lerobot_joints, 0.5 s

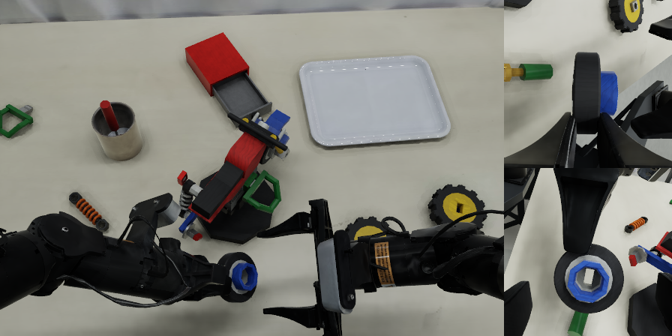R joints 28 83 -21 -78 -52 18, 161 -34 144, 7 89 -45, 97 5 26, 88. L joints -32 81 -29 -76 38 37, 152 38 125, 1 -72 -70, -18 -69 71, 18. Camera -6 20 737, 47 -5 -88, -4 -100 4
{"right_j1.pos": 28.0, "right_j2.pos": 83.0, "right_j3.pos": -21.3, "right_j4.pos": -77.7, "right_j5.pos": -51.5, "right_j6.pos": 18.3, "right_grip.pos": 88, "left_j1.pos": -31.9, "left_j2.pos": 81.2, "left_j3.pos": -29.1, "left_j4.pos": -76.2, "left_j5.pos": 38.1, "left_j6.pos": 37.1, "left_grip.pos": 18}

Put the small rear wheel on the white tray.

{"right_j1.pos": 30.9, "right_j2.pos": 86.7, "right_j3.pos": -21.2, "right_j4.pos": -72.7, "right_j5.pos": -49.0, "right_j6.pos": 14.5, "right_grip.pos": 88, "left_j1.pos": -31.9, "left_j2.pos": 81.2, "left_j3.pos": -28.7, "left_j4.pos": -76.2, "left_j5.pos": 38.1, "left_j6.pos": 37.0, "left_grip.pos": 0}
